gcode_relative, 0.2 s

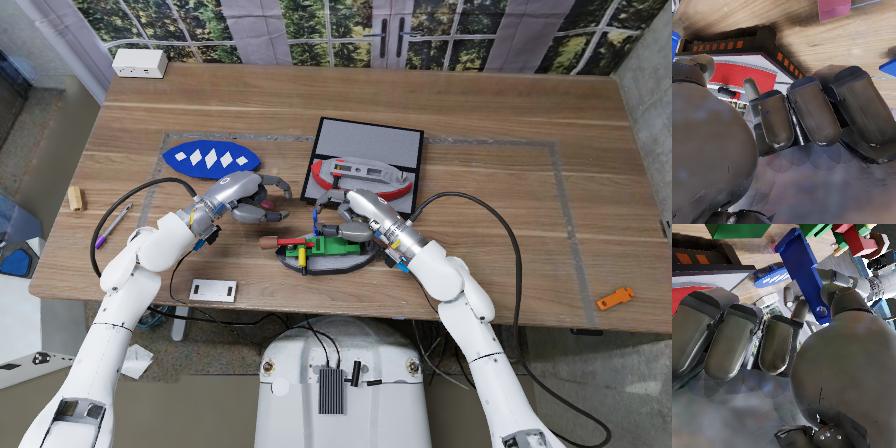R 476 38 128, -3 87 -49, -100 -4 0, 16, tips -63 -151 225, -63 -177 225, -31 -144 132, -12 -150 119, 3 -158 114. L 522 112 96, -3 -68 -74, 100 -6 2, 32, tips -68 144 222, -67 186 222, -29 146 128, -12 151 120, 5 160 111. Camera 121 -9 855, 42 1 -91, 0 -100 -2

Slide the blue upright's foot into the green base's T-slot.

T1 G91 G1 X-2.7 Y-1.1 Z2.0 A0.0 B0.0 C0.0 S0.0
T2 G91 G1 X0.0 Y0.0 Z0.0 A0.0 B0.0 C0.0 S30.4
